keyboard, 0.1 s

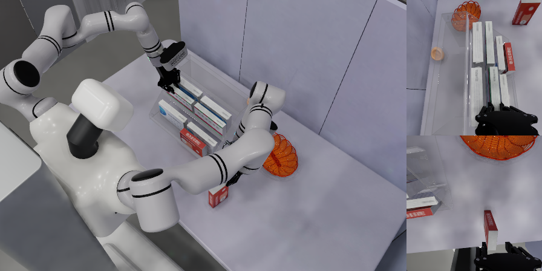R 58 1171 575, -31 91 -29, 64 -2 -77, 44. L -107 1165 917, 28 96 -8, -68 13 -72, 16. Camera 1315, 0 85 53, 100 1 0

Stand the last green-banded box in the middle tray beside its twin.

L> r1 z15
